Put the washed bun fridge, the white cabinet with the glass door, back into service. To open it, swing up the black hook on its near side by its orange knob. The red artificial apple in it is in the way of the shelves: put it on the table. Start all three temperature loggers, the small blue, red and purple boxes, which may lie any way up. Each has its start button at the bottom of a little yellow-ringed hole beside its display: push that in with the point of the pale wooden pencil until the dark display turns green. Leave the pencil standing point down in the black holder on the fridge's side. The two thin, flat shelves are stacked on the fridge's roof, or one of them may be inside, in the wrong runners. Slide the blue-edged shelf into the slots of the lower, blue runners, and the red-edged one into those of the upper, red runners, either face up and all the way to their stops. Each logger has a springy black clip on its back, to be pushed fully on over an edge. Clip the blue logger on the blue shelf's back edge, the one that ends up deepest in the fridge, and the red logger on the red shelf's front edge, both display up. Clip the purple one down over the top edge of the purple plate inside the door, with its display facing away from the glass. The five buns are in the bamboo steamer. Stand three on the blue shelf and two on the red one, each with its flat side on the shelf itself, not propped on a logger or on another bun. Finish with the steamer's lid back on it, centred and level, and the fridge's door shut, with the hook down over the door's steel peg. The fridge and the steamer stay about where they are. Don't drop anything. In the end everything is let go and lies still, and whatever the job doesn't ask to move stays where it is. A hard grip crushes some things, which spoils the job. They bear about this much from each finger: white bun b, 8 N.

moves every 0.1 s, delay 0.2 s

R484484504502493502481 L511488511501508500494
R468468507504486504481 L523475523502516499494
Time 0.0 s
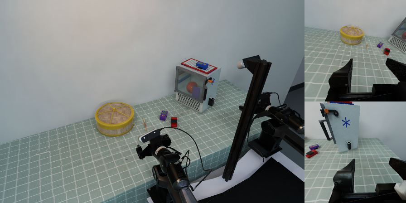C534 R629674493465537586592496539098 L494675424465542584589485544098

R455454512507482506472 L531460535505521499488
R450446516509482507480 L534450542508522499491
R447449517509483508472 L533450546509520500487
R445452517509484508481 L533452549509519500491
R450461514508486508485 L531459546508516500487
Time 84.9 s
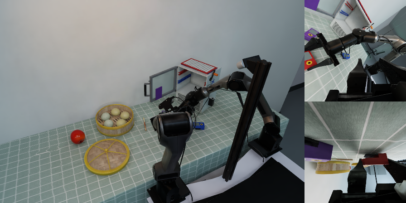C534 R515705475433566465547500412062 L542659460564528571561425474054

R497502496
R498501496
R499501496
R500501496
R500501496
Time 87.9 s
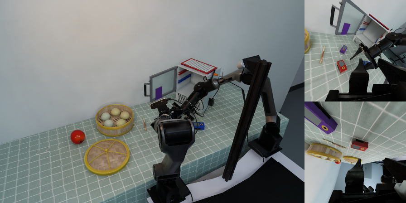C534 R529689472438569462569523431068 L520665464524539589590458494049

R520490494518482504492 L465510514490489517494
R518490495518482504500 L467515515487491516500
R517490497519482505500 L469517516485492516500
R517489498519482505493 L470518519483493515500
R516489499519482505493 L471518521482494515500
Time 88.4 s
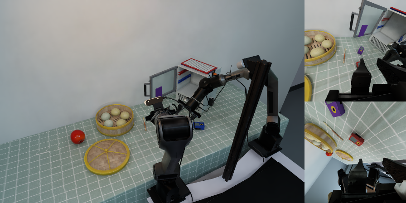C534 R535683469442573464580542457060 L506669469500554584597482512043

R515489500519483505500 L472518524482494514500
R514488501519483505500 L472519525482495514500
R513488502519483505493 L475522528481496513500
R512487503520483505493 L478524530480497512500
R511487504520483504500 L484529529479499509500
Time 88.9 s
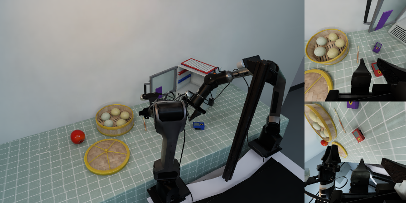C534 R541676469443576468582556488051 L494677478481572567597505523043

R510486505519484504500 L489533528478500506500
R507491504514488503500 L495525519484501504500
R504489505514489504493 L500527518485502502500
R503486506515489505493 L503531519484503501500
R502487506514490504500 L503529519486503500500
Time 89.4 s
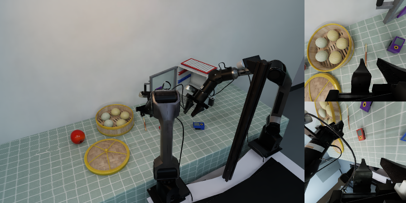C534 R544671470445579473578560516044 L488688488473585546596520520043

R502483508516489505500 L504519511491502500500
R502480510518487506500 L503508505496501500500
R502476511521486507494 L502502503
R502474512522485507494 L502500503
R501473512523486507500 L502501503
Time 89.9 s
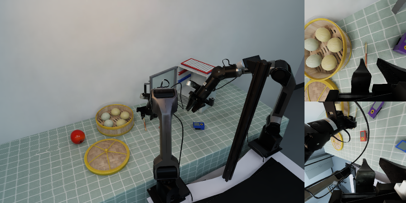C534 R546665472443580479570560540038 L489695492474590535596522515043

R501472513523486507500 L502500503
R500471513523487507500 L502501502
R500469514523487507500 L502501501
R500467514523487507500
R500465514524488507500
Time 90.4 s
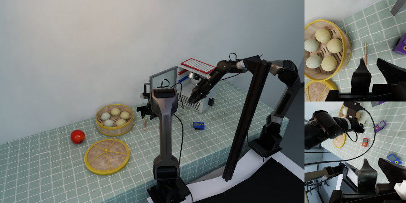C534 R547655475439579490554551567036 L489695492474590535596523515043

R500466514523489506500
R500468513521491506500
R500473512518492505500
R499477510515494504500
R499480509513496504500
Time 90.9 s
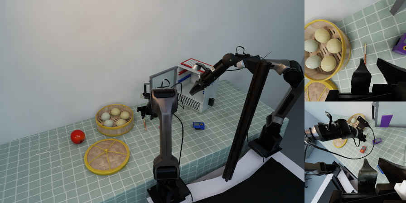C534 R548643479434575500539534585036 L489696492474590535596523514043

R499483508511497503500
R499484508510497503500
R498484507509497503500
R498485507508498503500
R499485507508498503500
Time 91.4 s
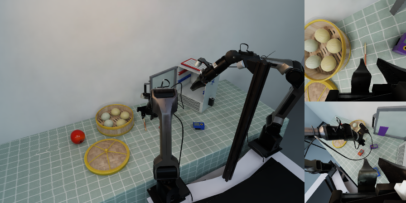C534 R548638481432573504533526591036 L489696492474590535596523514043

R499487506507498503500
R499490505506499503500
R498492505505500502500
R498493505504500502500
R498494505503501502500
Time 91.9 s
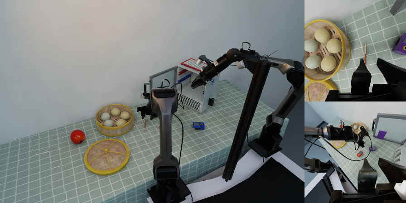C534 R548636481431572506530522593036 L489696492474590535596523514043

R497494505503501502500
R497494505503501502500
R498495504
R498497502
hold
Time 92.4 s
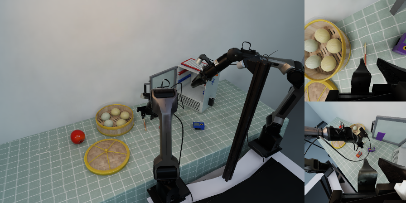C534 R548634482430571508530519593036 L489696492474590535596523514043

hold
hold
hold
L496508504
L493516507
L493514507
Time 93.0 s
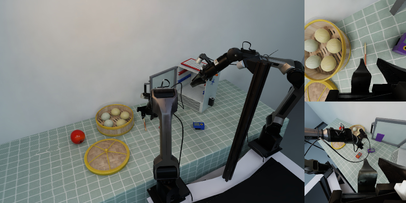C534 R547634482430570509531519593036 L489696492474590535596523514043

L493514509
L492512510
L492512511
L494508509
L494506508
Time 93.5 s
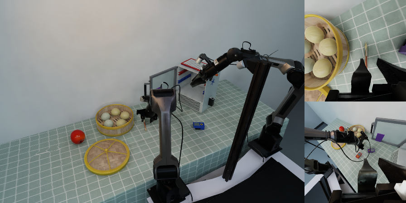C534 R547634482430570509531519593036 L488703494474591533597523513043

L495505508
L494506508
L494507507
L494507507
L495505506
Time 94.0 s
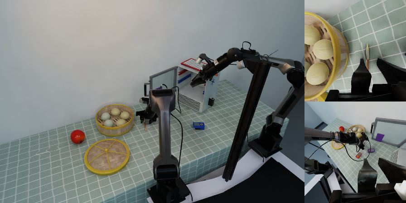C534 R547634482430570509531519593036 L487706496474590534596523513043

L496506504
L496507502
L496507501
L497507500
L497507500
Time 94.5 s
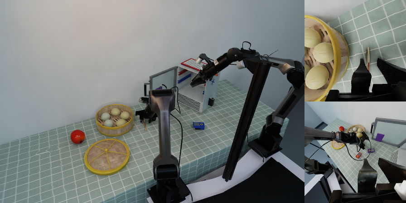C534 R547634482430570509531519593036 L486706498474590536596523514043

L497507499
L497507499500499499460
L498507498499499499460
L498505497499499500473
L498503496498499500493
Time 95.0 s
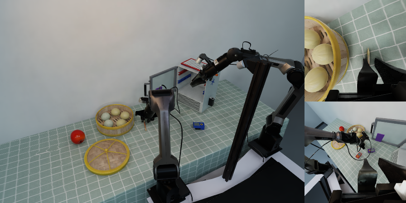C534 R547634482430570509531519593036 L486707499475589537597522514008

L498503496499499500495
L498502496499499500495
L498502496499499500495
L499502497
L499502497
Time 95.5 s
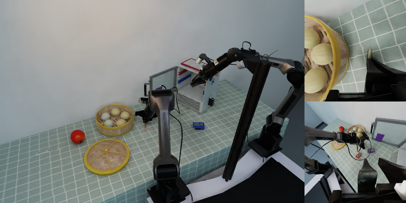C534 R547634482430570509531519593036 L486707499474589537597522515006

L499502497
L499502497
L500502497
L500502497
L500502497
L500502498
L500502498
L500501498
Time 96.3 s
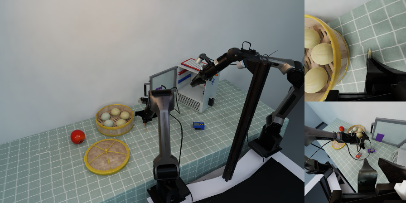C534 R547634482430570509531519593036 L486707499474589537596522515006

hold
L500501499
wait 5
L502487497
L505473495
L511470493501494495495
L517466498506489490495
L521466506511485486495
L523468509513483485495
L524470510513481484495
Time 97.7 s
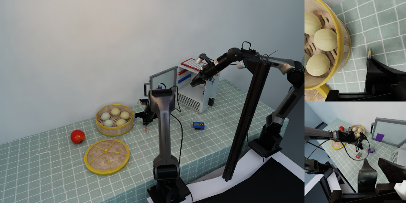C534 R547634482430570509531519593036 L488705491477593528596516525006

L524471510513481484495
L525471510513481484495
L525471511513482484495
L525470511513481484495
L525469511512481484495
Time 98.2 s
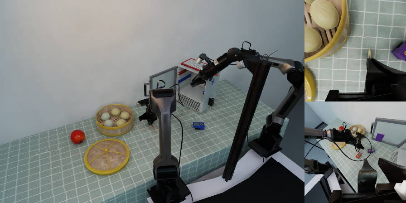C534 R547634482430570509531519593036 L495702487488595528585495552006

L525469511512481483495
L525468511512482483495
L525468511511481483495
L525468512511481483495
L525467512511481483495
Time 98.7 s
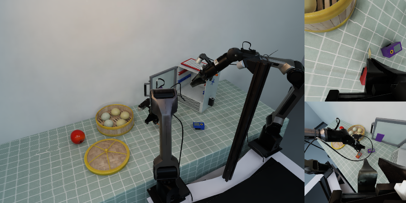C534 R547634482430570509531519593036 L503698485500595531564476573006

L524467511510481483495
L524466511510482483495
L524466511509482483495
L524466511509482483495
L523466510509481483495
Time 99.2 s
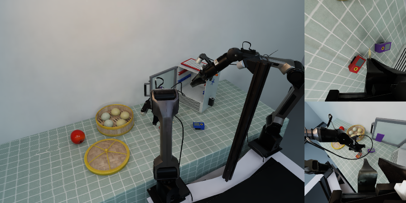C534 R547634482430570509531519593036 L511694483513593535535463586006

L523465510508481483495
L522464511508481483495
L521463511508482483495
L522463510508482482495
L522463509507482482495
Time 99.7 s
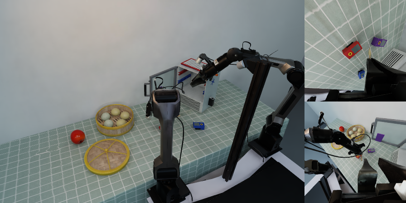C534 R547634482430570509531519593036 L519689482523589539501459591006

L521463509506483481495
L520462510506483481495
L520462509506483481495
L518462508505483481495
L518461508505483481495
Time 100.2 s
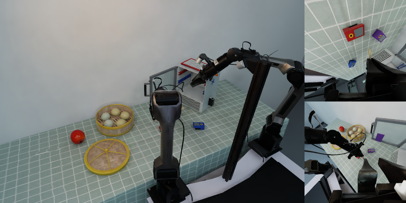C534 R547634482430570509531519593036 L526682481534582546468464588006

L518461508505483481495
L518460507504483481495
L517460507504483480495
L516460507504484480495
L516460506503485480495
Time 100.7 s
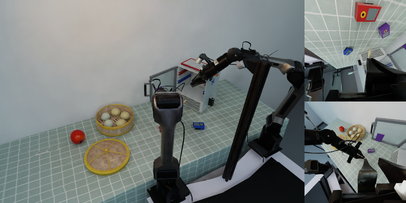C534 R547634482430570509531519593036 L533675480542574552440480577006

L516459506503485479495
L516459505503485479495
L515459504502485479495
L514458504502486479495
L512458504502486478495
